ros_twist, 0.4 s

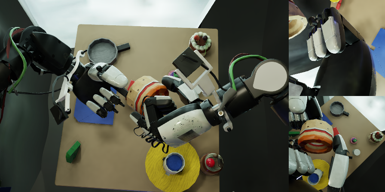R 374 -12 238, 35 29 -89, 78 -62 11, 77, tips 40 124 68, 44 21 76, 22 75 5, 35 74 -9, 46 75 -28. L 382 30 218, 6 -93 36, -11 -37 -92, 89, tips 32 -132 75, 36 -17 79, 22 -73 14, 36 -74 -2, 50 -73 -16. Camera 174 10 870, 31 -1 -95, 5 -100 3

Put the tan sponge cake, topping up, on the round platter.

right_twist: {linear: {x: -0.056, y: -0.039, z: -0.033}, angular: {x: -0.38, y: 0.57, z: -0.19}}
right_gripper: {position: 0.032}
right_thumb: {thumb_x: 0.000, thumb_y: 0.000, thumb_z: 0.000}
right_index: {index_x: 0.000, index_y: 0.000, index_z: 0.000}
right_middle: {middle_x: 0.000, middle_y: 0.000, middle_z: 0.000}
right_ring: {ring_x: 0.000, ring_y: 0.000, ring_z: 0.000}
right_little: {little_x: 0.000, little_y: 0.000, little_z: 0.000}
left_twist: {linear: {x: 0.018, y: 0.117, z: -0.075}, angular: {x: 0.38, y: -0.50, z: -0.33}}
left_gripper: {position: 0.094}
left_thumb: {thumb_x: 0.000, thumb_y: 0.000, thumb_z: 0.000}
left_index: {index_x: 0.000, index_y: 0.000, index_z: 0.000}
left_middle: {middle_x: 0.000, middle_y: 0.000, middle_z: 0.000}
left_ring: {ring_x: 0.000, ring_y: 0.000, ring_z: 0.000}
left_little: {little_x: 0.000, little_y: 0.000, little_z: 0.000}
